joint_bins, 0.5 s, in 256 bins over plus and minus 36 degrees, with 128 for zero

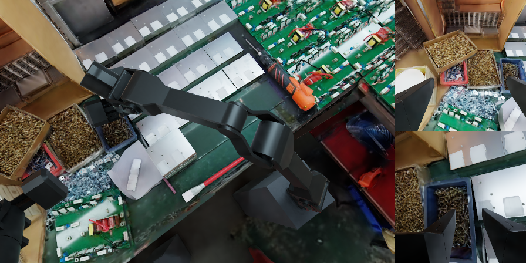R joints 32 129 113 -45 3 42, 471 30 97, 43 21 -88, -11 -95 -28, 31. L joints 1 71 73 -44 0 0, 355 267 272, 75 2 -66, 2 -100 -1, 86. Camera 145 -3 747, 22 -15 -96, -56 -83 0

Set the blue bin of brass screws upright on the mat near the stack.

132 125 106 149 131 129 94 128 128 128 128 128 128 255
